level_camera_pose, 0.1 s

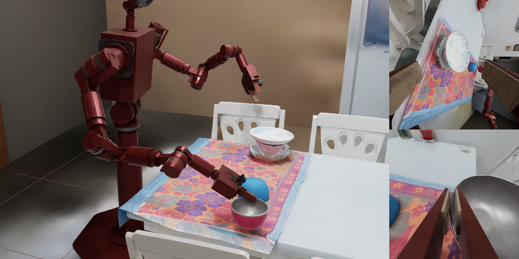R 195 761 1404, 84 50 -18, -16 -8 -98, 5. L 307 620 2182, 30 64 -71, 5 -75 -65, 73. Base. Head -31 53. Camera 863, 0 34 94, 100 0 0
R549690601584550482484492402005 L577655795530564429505425435073 B500500500 E500500

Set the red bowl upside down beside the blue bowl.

R549687601584551482484492402000 L577655795530564429505425435074
